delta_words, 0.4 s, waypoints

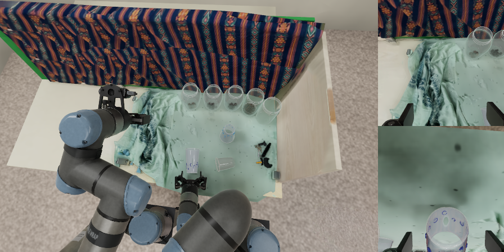R -52 1055 149, 3 67 74, -100 1 4, 88. L -237 664 291, 5 88 47, 99 0 -11, 87. Camera 1097, -6 93 35, 100 6 0

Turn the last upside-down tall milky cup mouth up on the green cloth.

R right 90 up 75 away 112 tipnear 1 cw 12 close 1 L open 1
